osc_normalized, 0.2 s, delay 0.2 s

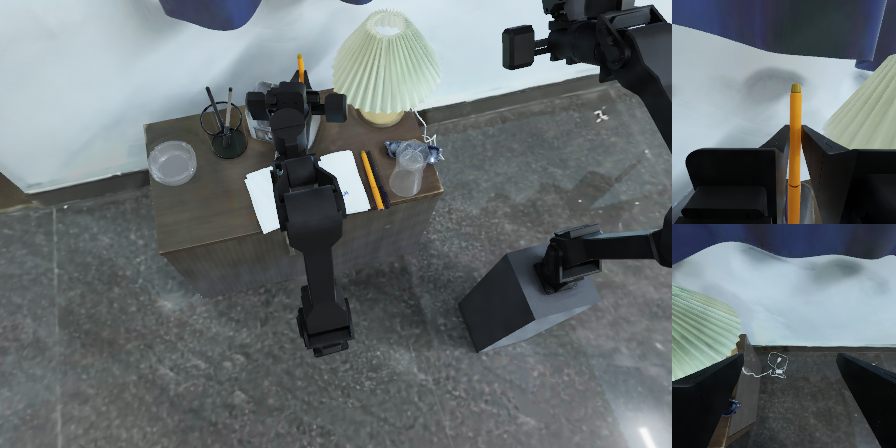R 353 -232 284, 77 -2 -64, 0 -100 2, 86. L 465 161 170, 94 -33 5, -33 -94 7, 9. Camera -165 266 900, 39 -11 -91, -26 -97 1

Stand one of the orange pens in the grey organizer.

[0.000, 0.000, 0.000, 0.000, 0.000, 0.000, -0.99, 0.002, -0.005, -0.065, 0.000, 0.000, 0.000, 0.85]
